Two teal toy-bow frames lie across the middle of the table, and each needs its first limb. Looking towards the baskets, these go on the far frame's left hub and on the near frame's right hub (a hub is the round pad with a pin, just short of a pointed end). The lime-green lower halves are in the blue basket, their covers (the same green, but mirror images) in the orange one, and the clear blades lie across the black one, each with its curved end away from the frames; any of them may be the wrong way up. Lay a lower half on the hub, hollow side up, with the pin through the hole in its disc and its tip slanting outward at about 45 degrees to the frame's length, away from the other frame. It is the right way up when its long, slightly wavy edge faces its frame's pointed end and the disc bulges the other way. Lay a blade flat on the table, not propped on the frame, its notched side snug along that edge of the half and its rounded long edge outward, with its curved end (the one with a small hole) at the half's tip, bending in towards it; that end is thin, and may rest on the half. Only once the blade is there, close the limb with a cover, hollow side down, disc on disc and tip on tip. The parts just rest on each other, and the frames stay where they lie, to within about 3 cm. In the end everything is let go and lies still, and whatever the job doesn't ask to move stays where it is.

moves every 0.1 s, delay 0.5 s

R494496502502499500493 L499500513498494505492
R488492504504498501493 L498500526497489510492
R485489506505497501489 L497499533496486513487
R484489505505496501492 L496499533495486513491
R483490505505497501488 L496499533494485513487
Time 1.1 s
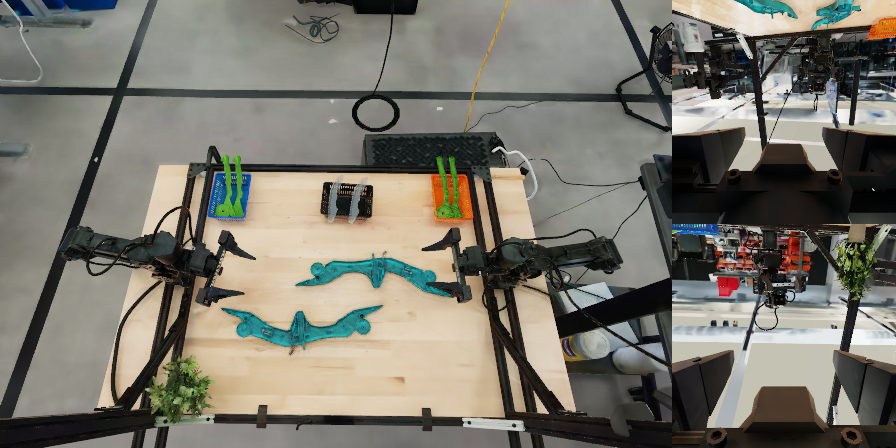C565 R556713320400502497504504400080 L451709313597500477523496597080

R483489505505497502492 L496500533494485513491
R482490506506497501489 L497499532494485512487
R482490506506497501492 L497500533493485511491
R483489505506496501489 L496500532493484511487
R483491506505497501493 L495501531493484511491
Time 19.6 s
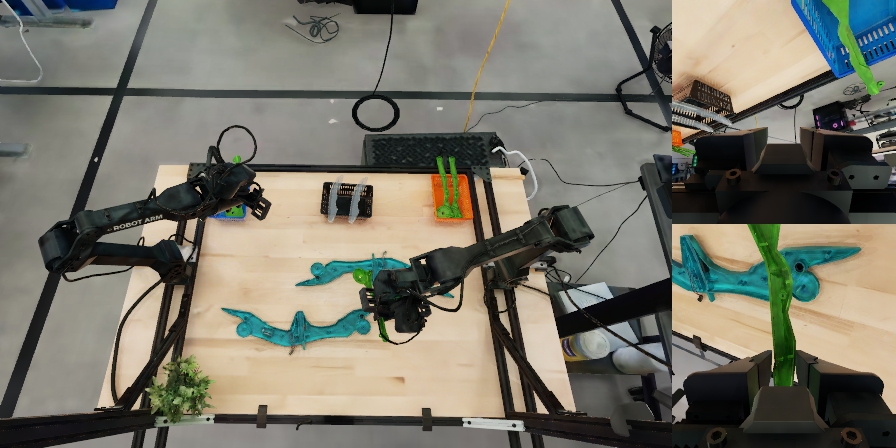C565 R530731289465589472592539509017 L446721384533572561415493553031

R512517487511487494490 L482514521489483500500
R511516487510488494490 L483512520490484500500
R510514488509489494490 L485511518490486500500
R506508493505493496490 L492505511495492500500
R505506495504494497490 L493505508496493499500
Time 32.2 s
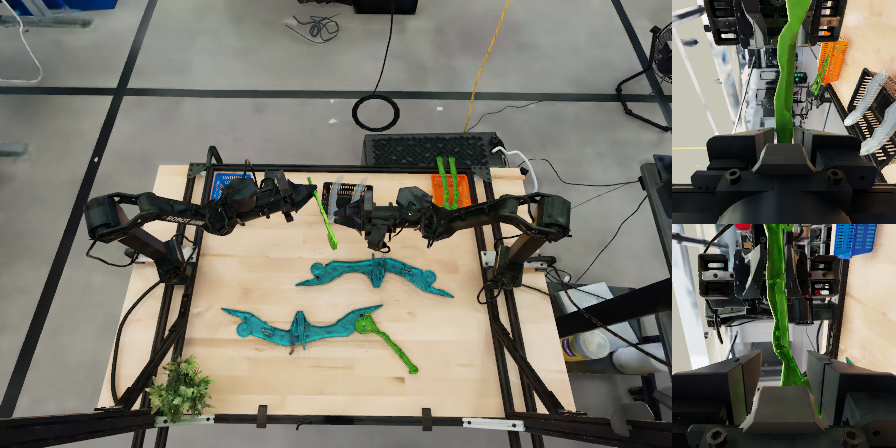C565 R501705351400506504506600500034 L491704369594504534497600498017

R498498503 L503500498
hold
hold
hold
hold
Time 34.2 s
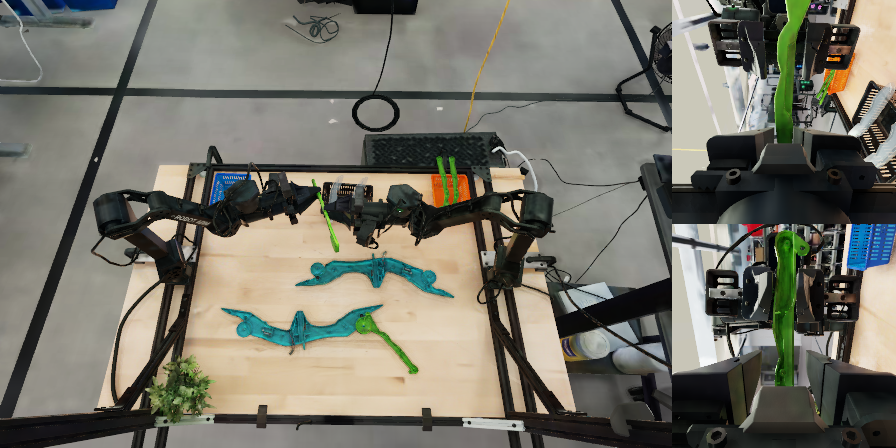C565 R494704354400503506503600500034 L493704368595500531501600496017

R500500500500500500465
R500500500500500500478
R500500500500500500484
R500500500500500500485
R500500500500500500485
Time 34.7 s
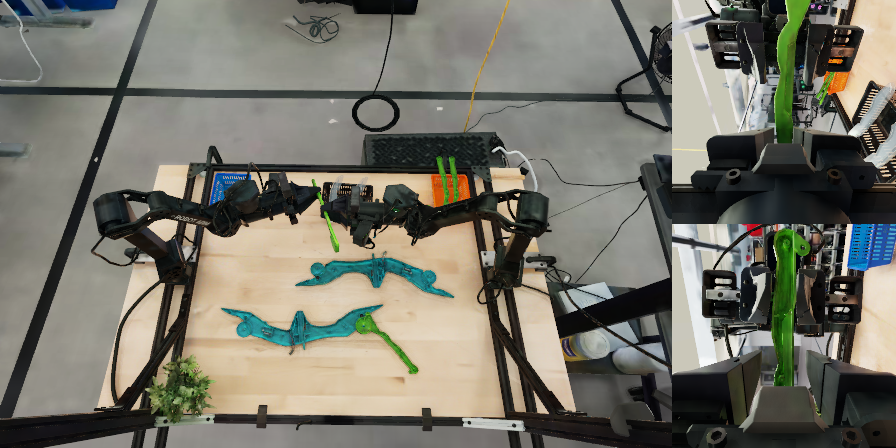C565 R493704354400503506503600500022 L493704368595500531501600496017

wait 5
L500500500500500500518
L500499500500499500518
L500500500500500500516
hold
hold
hold
hold
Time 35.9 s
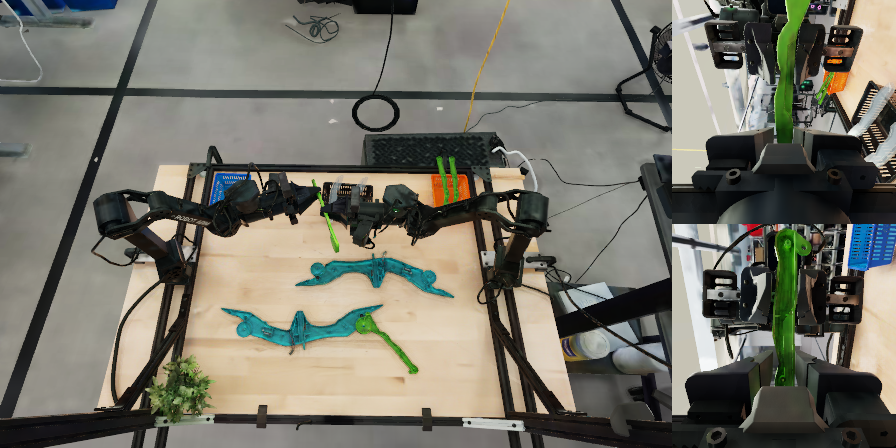C565 R493704354400503506503600500015 L493704368595500531501600496032

hold
hold
R511502499502499497490 L488500495501500501500
R521503499505498495490 L475501491501500502500
R519504496507496493490 L478501490505502508500
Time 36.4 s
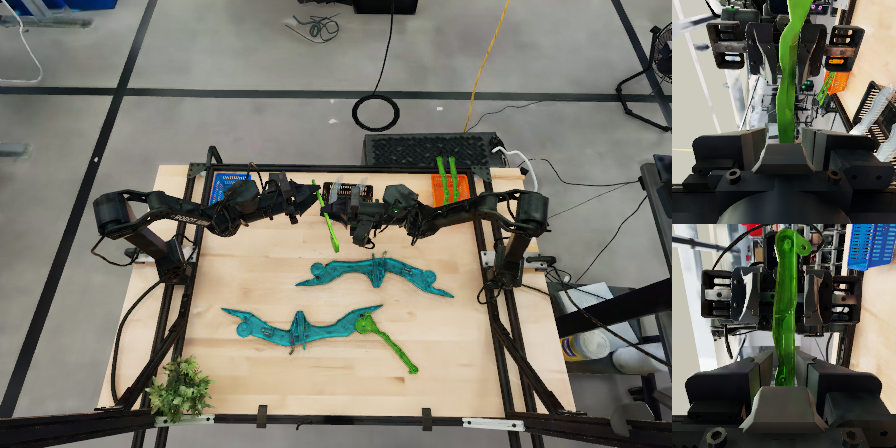C565 R493704354400503506503600500015 L493704368595500531501600496034

R513505493507496492490 L488500491509505514500
R510504490507495492490 L495499494507504510500
R510505491507495492490 L498499497502501503500
R509504491507495492490
R509505490507494492490
R509504492507494493490
R508505491507494493490
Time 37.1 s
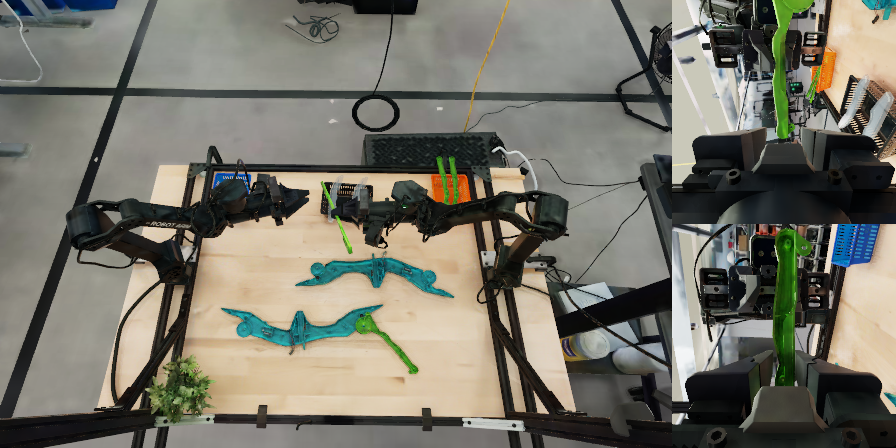C565 R500706352401514501514599510015 L485705364596511527487599506034

R507504491507494493490 L501499498504503506500
R507504491507493493490 L502499495508506513500
R505504491507493493490 L502499494511508516500
R502505492507493493490 L501499494510509515500
R501506492506492494490 L501498494510510514500
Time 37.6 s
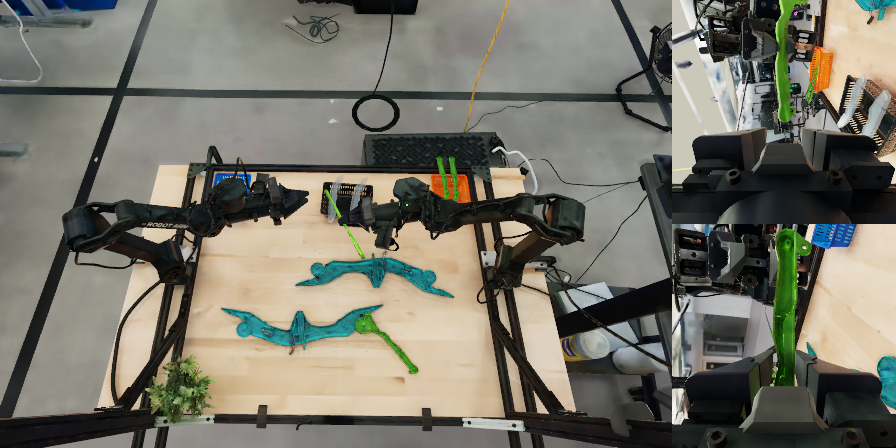C565 R505708347404527493525594523015 L485704364596510528488599505034

R501505492506492494490 L502498494510510514500
R499507492506492494490 L502498494510511514500
R497506493506492494490 L502497493509512513500
R495508492505491494490 L502498493508513513500
R494507492505491494490 L501500493508513513500
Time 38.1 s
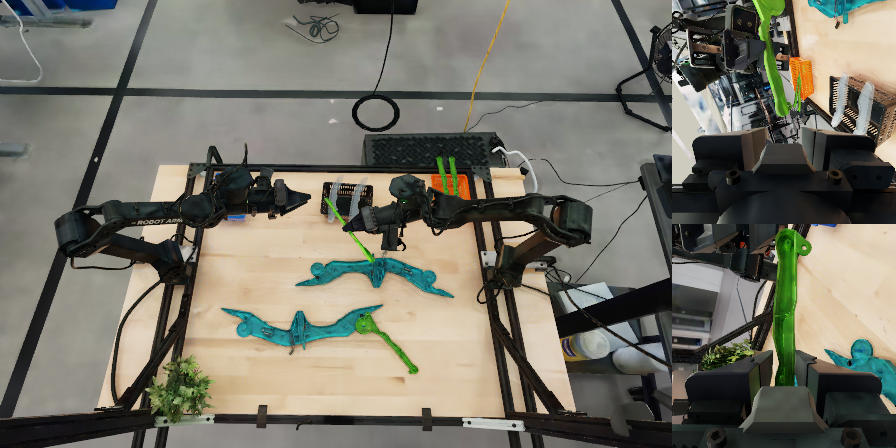C565 R507710343409539485532587537015 L486704361594529517467592523034

R493507494505491495490 L501500493508514512500
R492506494505491495490 L501500493508514511500
R492506494504492496490 L502500493507515510500
R492507495503493496490 L502502493506516510500
R492506495503493497490 L502502493505517510500
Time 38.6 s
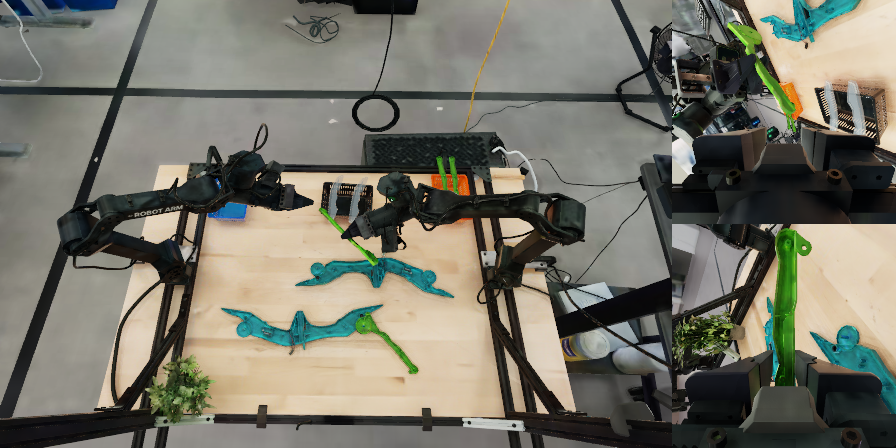C565 R506714339417550476534580549015 L487703358587549504455577544034

R492505496503493497490 L501502493505517509500
R493505496502493497490 L501504493504518508500
R494504496501494498490 L502505493503519507500
R495504496502495498490 L502506492502519506500
R495504497502496498490 L502505491501519505500
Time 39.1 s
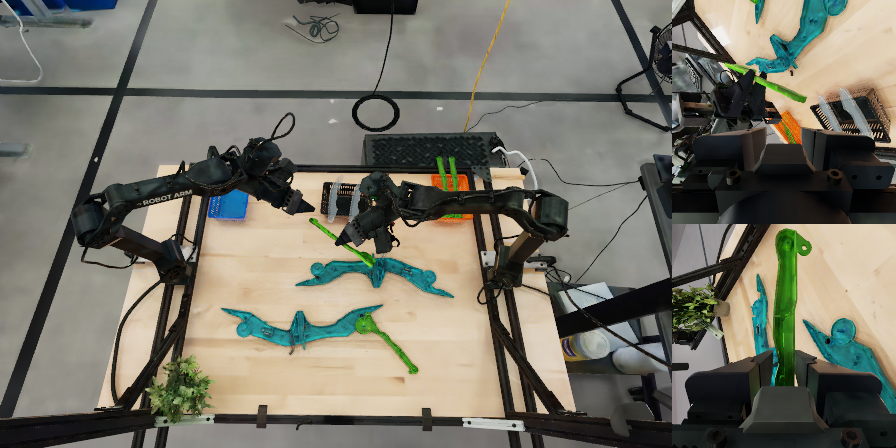C565 R502717337425558469533574559015 L487703354576564487457563565034

R495503497501496498490 L502507491500519504500
R495503498501496499490 L502508492499520504500
R496503498501496499490 L502509491498520502500
R496503498501496499490 L502509491497520501500
R497502498501497499490 L502511492496519499500
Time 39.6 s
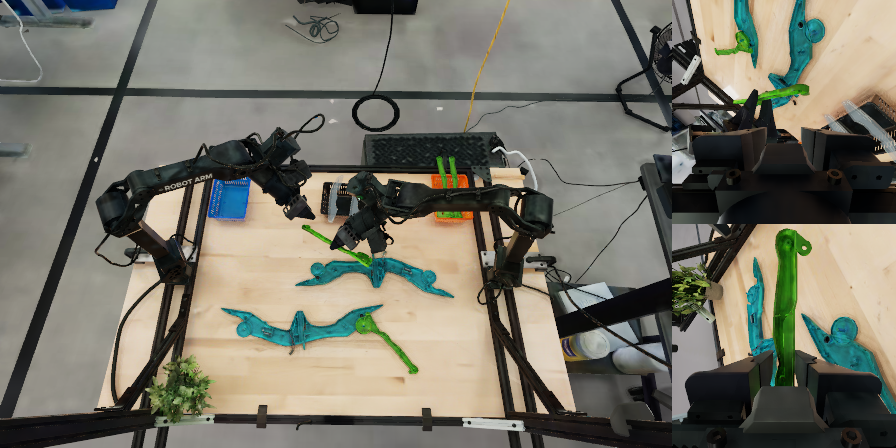C565 R499719335431562464530571564015 L488706351561573468474556578034

R497501498501497499490 L502511491495519498500
R498501499 L502511492495517497500
L501508493495514497500
L501506495496510498500
L501505496497508498500
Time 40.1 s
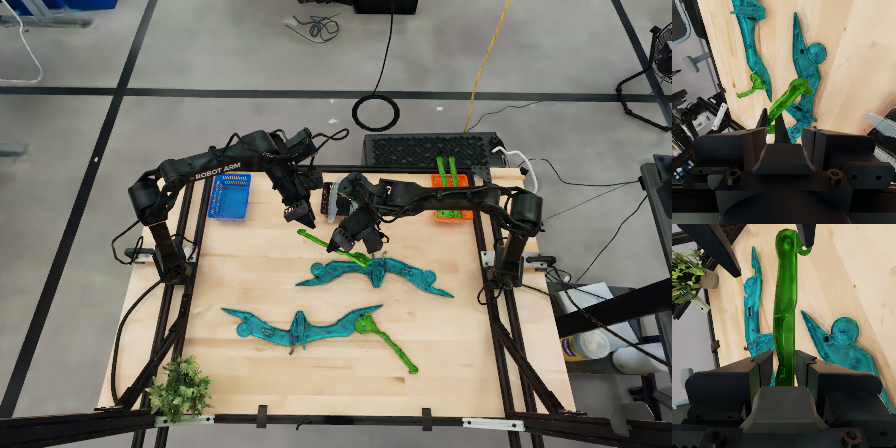C565 R497721334435564460527569567015 L489711346542572444503560580034

L501505496497506498500
L501505497497505498500
L501503498498504498500
L501502498498504498500
L501503498497504498500
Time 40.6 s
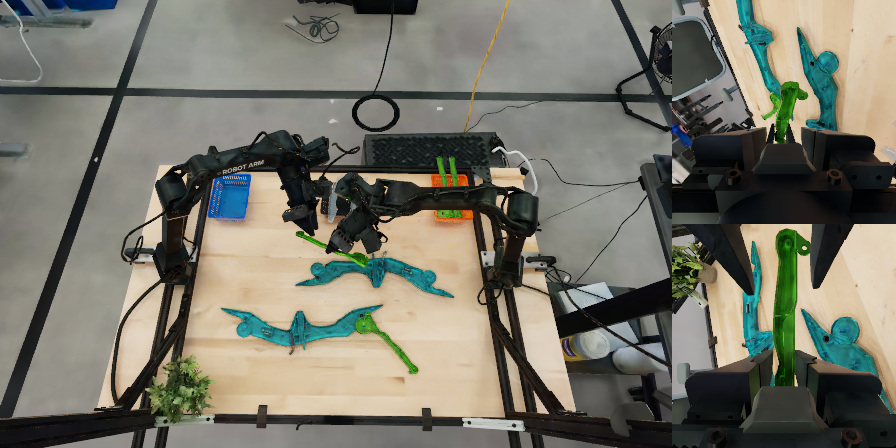C565 R497721334436565459526568568015 L489715343533566432519566573034

L501504497497505498500
L501502498498503498500
hold
hold
hold
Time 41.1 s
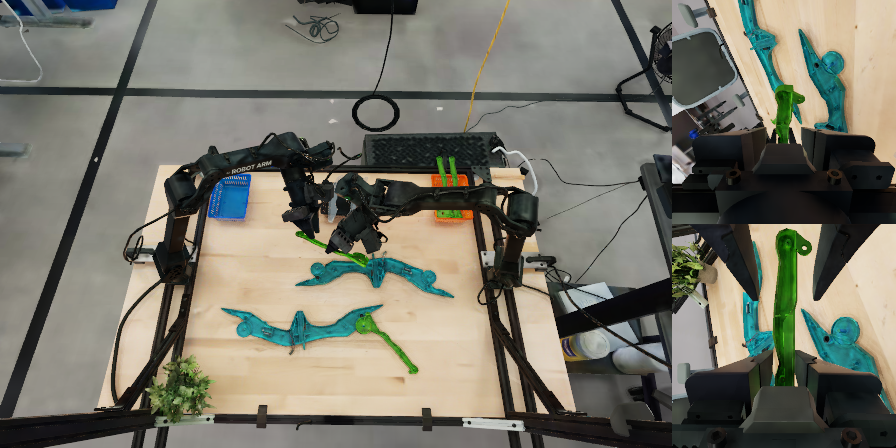C565 R497721334436565459526569568015 L490717341530561427527568568034

hold
L502503497500499500508
L505506494499499499508
L505506493499498499505
L504504494
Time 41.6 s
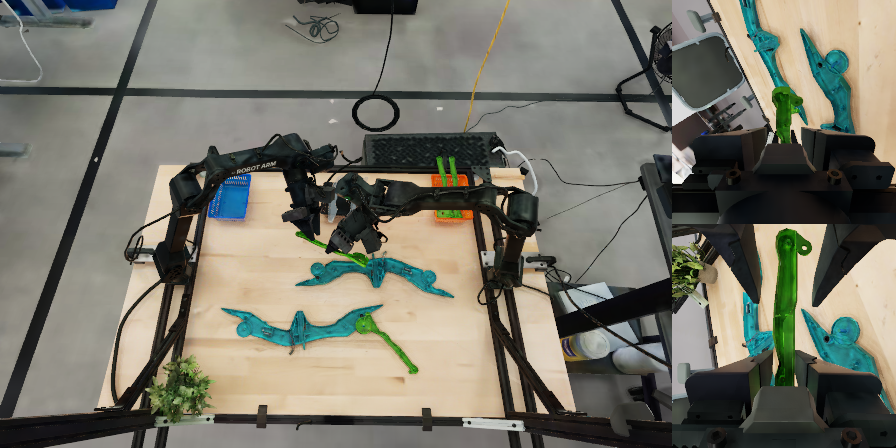C565 R497721334436565459526569568015 L490717341528559425530569566034

L502502497499499499500
L501502497
L502502497
L502503497
L502502496
L501502497
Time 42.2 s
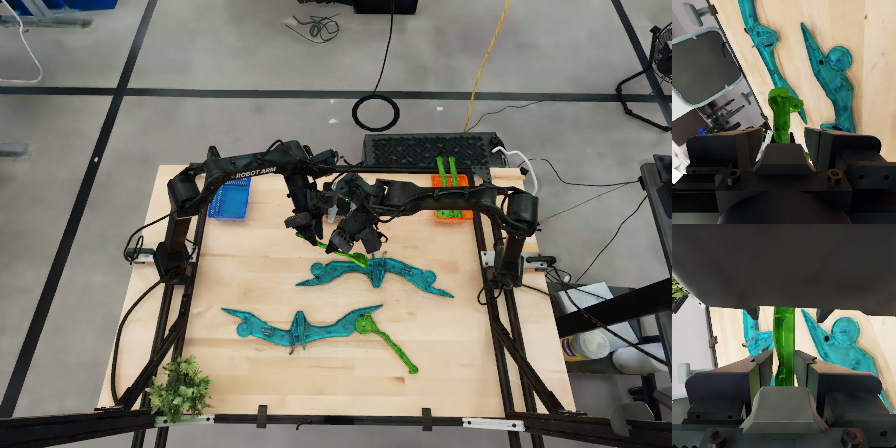C565 R497721334436565459526569568015 L492720338531558425529570566041

L501502498
L501500499500500500460
L500499500500500500460
L500499500500500500472
L500500500500500500484
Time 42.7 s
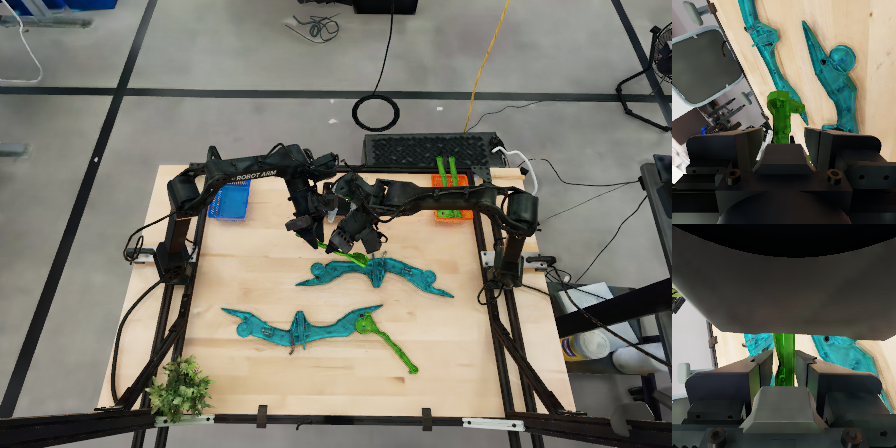C565 R497721334436565459526569568015 L492721337531558424529570565041

L500500500500500500484
L500501500500500500484
hold
hold
hold
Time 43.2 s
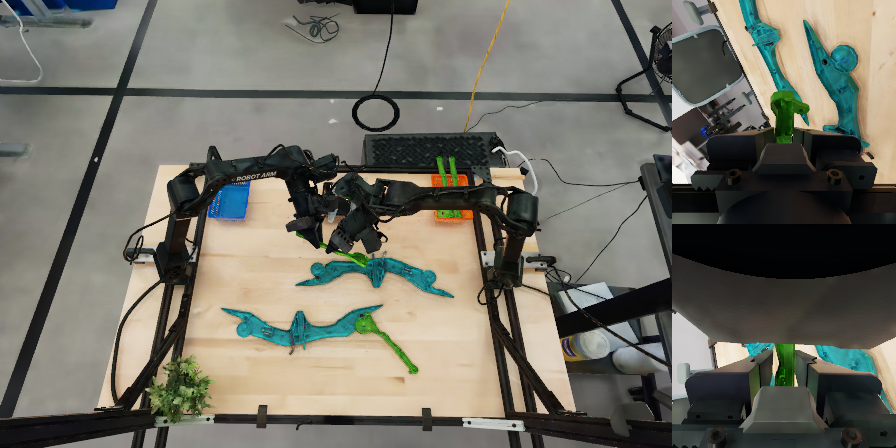C565 R497722334436565459527569568015 L492721336531557424529570565017

hold
R500500500500500500518
R500500499500500500518
R500500500500500500515
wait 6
R509491507500501499500 L493508499502502497490
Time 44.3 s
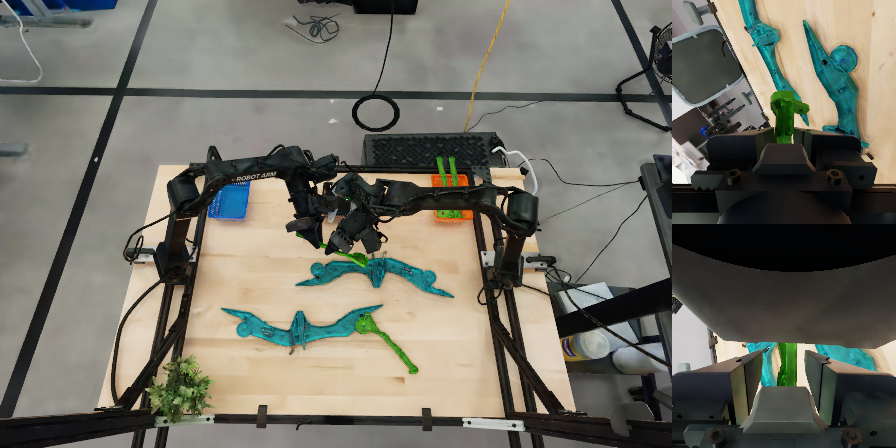C565 R497721334436565459526569568032 L492721336531558424529570565017

R519483514500502499500 L485515498505503494490
R519485520500508494500 L485515501506504493490
R514494522500512489500 L489510505507505492490
R509501521500515487500 L491508507507506491490
R507503521500516487500 L490509506507506492490
R506505520500516487500 L491509507508505492490
R507505519501516487500 L491509507508506492490
R506504520502516488500 L491510507507506492490
R506504520502516488500 L491510507507506492490
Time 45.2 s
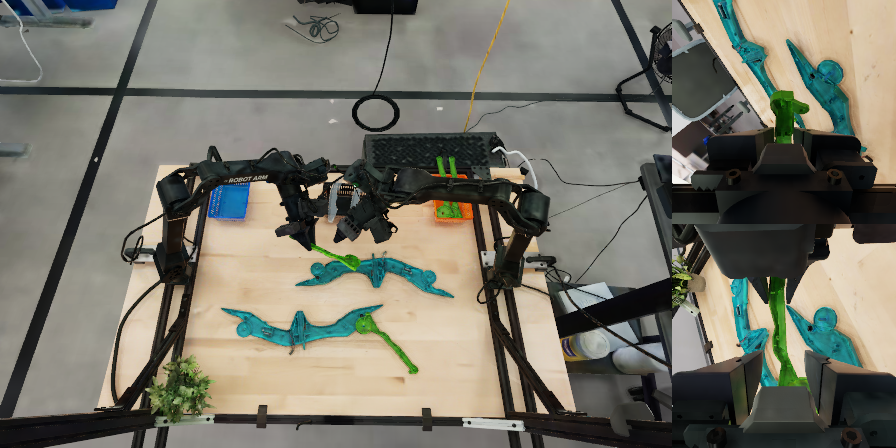C565 R504716342439573468544564563032 L486727337532561427542560569017

R506504520502516489500 L491511507508506492490
R507505521502516489500 L491511507508506493490
R507506521503516489500 L491512507507506493490
R507506521504517489500 L491512507507507493490
R507507521504517489500 L491513507507507493490
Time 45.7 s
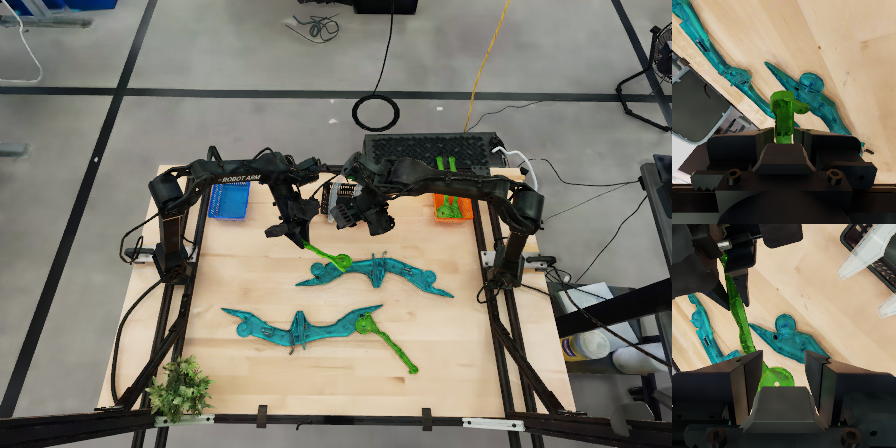C565 R507718352450585485572550548032 L481732341534565432556545570017

R507508520504517490500 L492513506507506493490
R507509521505517490500 L492513506507506494490
R507509522506517490500 L493512506506506495490
R508509523507517490500 L493510505506505495490
R508510521507516491500 L494510504505504496490
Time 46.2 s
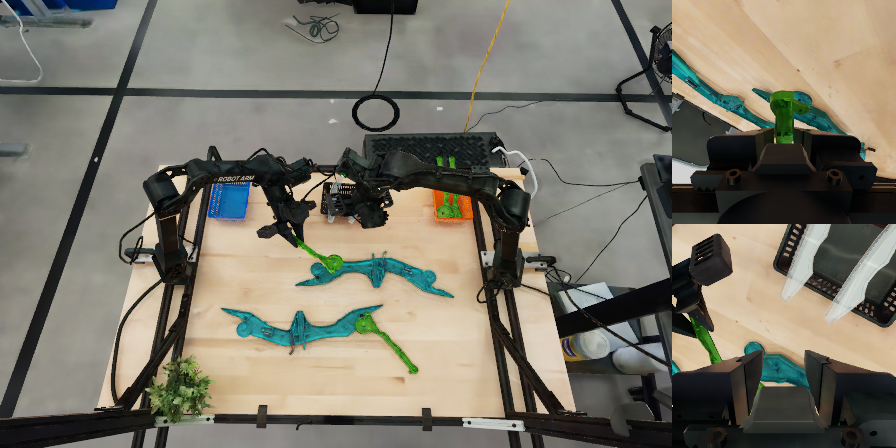C565 R511721362466594503591532528032 L477738344535568436568528567017

R508512521508516491500 L495509504505504496490
R507512522509516492500 L495509504504505496490
R507512522509515492500 L495508504504504497490
R507512522509515492500 L495507503504503497490
R507511519509513494500 L496506503503503498490
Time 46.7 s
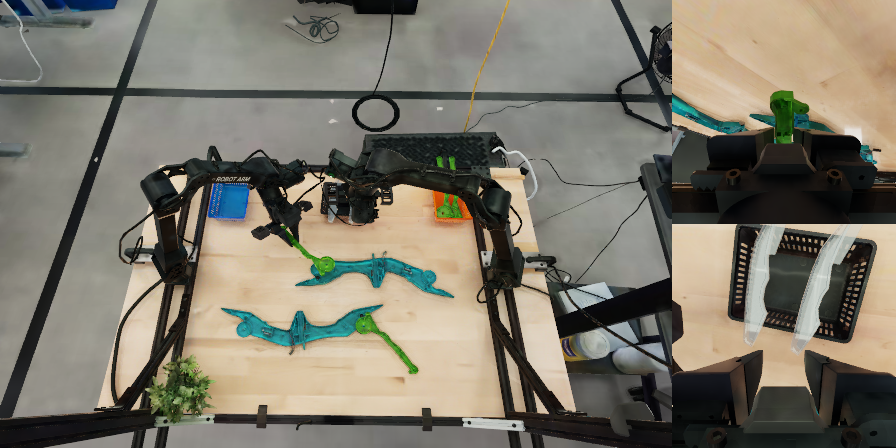C565 R514726372486597520599514503032 L473744347536571440576515563017

R506509516508510495500 L497505503503503498490
R503506510505506497500 L499503502502502498490
R502504508504505498500 L498503501
R503505508504505498500 L498503501501501499490
R503504507503504498500 L498503501501502499490
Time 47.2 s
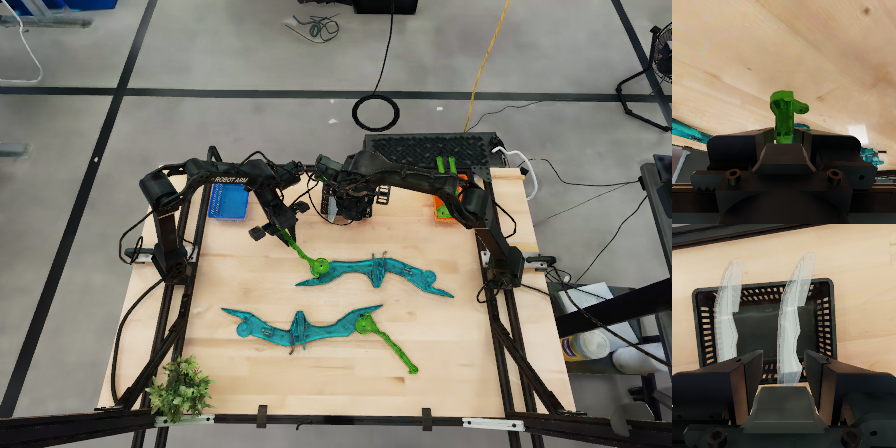C565 R518732382506593536598502479032 L471748348536573442581506559017

R502503506503504498500 L498503501501502499490
R502503506503503498500 L499502501502501499490
R502502506503503499500 L498502501501501499490
R501502504502502499500 L499501501
R501502504502502499500 L499501500
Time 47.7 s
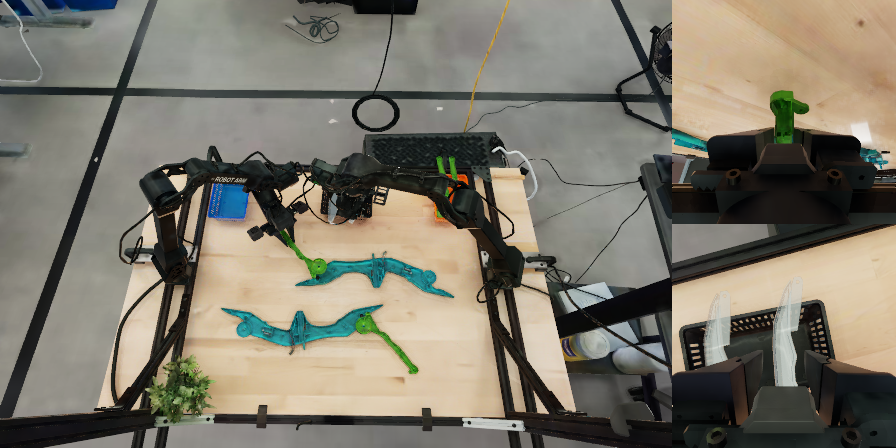C565 R519735387514590542595499470032 L470749349536574443582504557017

R502503504502502499500 L499503501501501499490
R502503504503503499500 L499503501
R501501503
hold
hold
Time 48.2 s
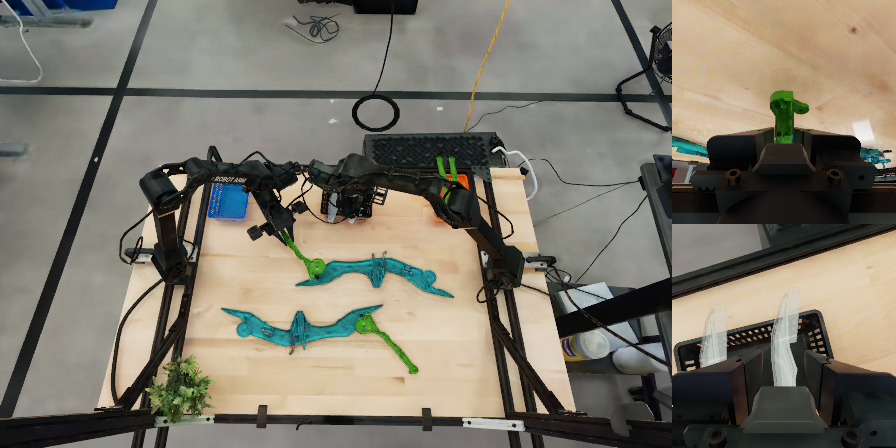C565 R520735389517587545594499466032 L469750350536574443584501555017

hold
hold
hold
hold
hold
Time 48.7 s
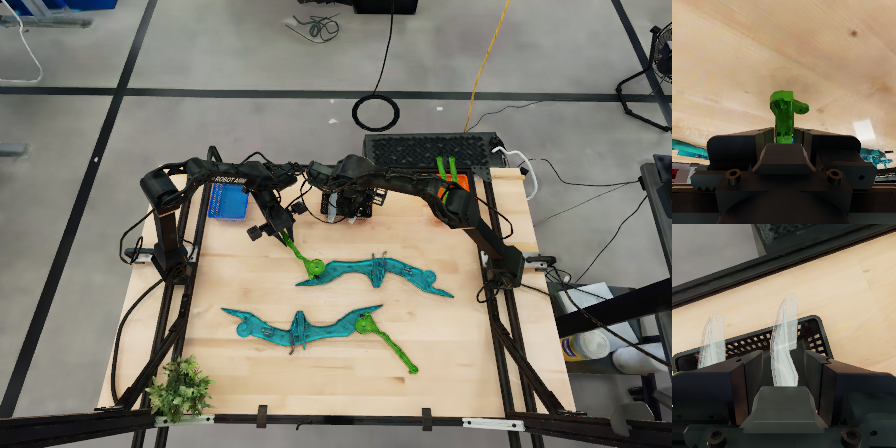C565 R520736390519586547593499463032 L469751350536574444584500554017

L500502500501499503490
L500504501501499505490
L500505501500499504490
L500504502
L500504501
L500504502
L500505502
L500505502
L500503501
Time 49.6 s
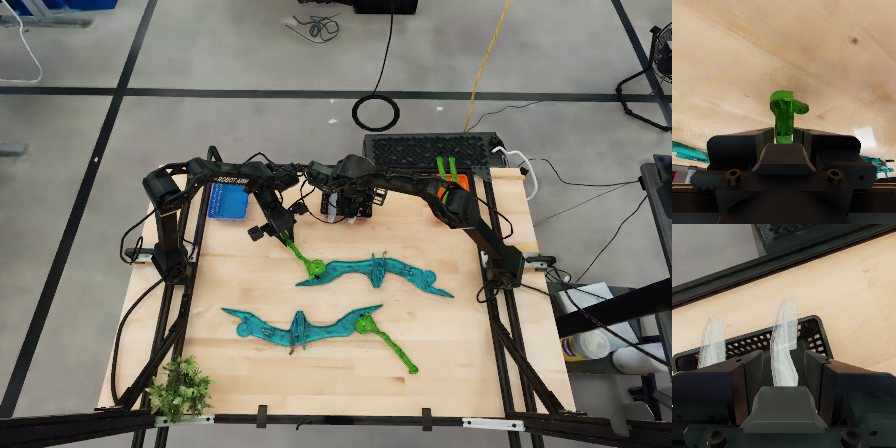C565 R520736390519586547593499463032 L468753350533576444583504555017

L500503501
L500504502
L500505502
L500504501
L500503500
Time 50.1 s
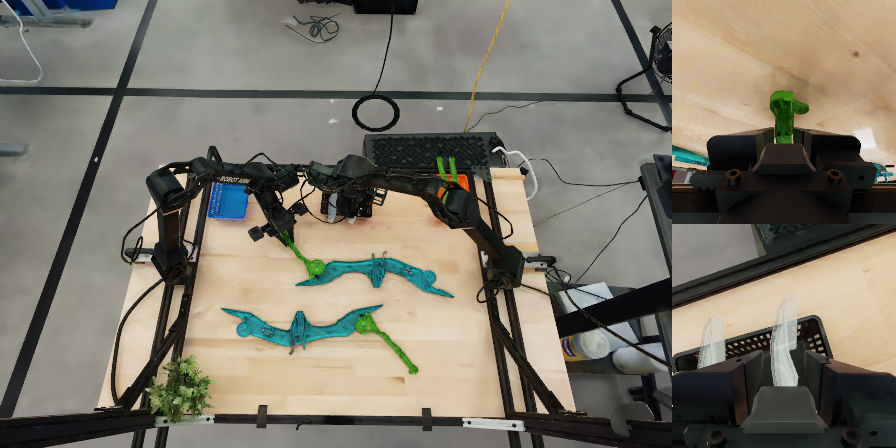C565 R520736390519586547593499463032 L468755351533576444583504555017

L500502501
hold
hold
hold
hold
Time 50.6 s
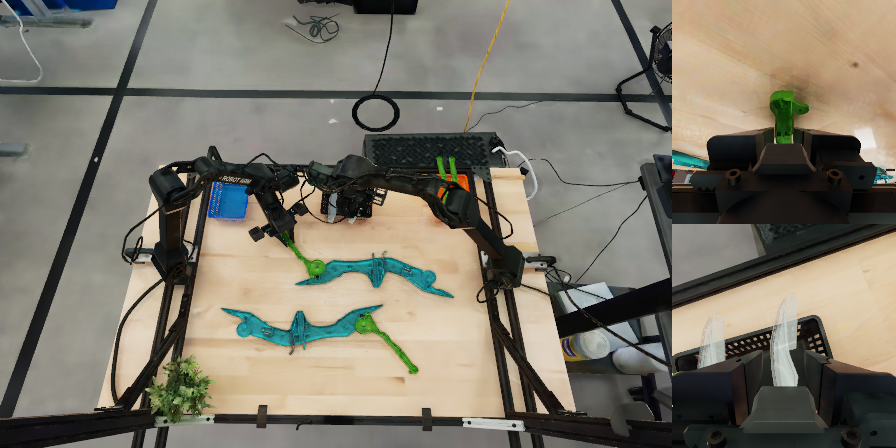C565 R520736390519586547593499463032 L468756351534576444583504555017

R502508504 L500500500501500500514
R503515509 L500501499500500500514
R504517509 L500500500500500500512
R503514508
R502510505 L496492506
R502507504 L493484512
R501504502 L492482513
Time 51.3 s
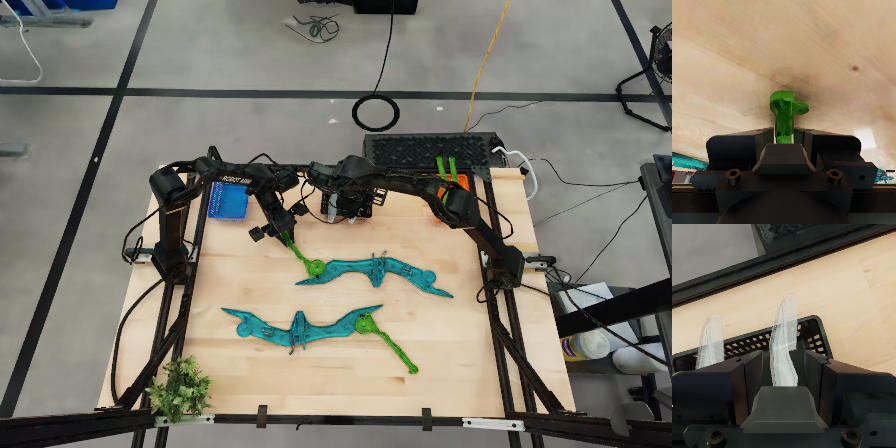C565 R521739391519586547593499464032 L468757352533576445583504555028

R501502501 L492485510
R500502500499500499467 L494488508
R500501500499500499467 L495490507
R501500500500500500474 L498495504
R500500500500500501474 L499498502
